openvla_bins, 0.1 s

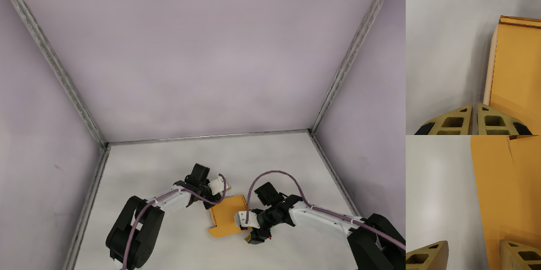R 161 363 790, -54 63 55, -9 -70 71, 40. L 71 259 892, 63 32 70, 37 68 -64, 0. Camera 884, -3 -68 -73

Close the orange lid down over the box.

128 128 128 128 127 128 110 128 128 128 128 128 128 0
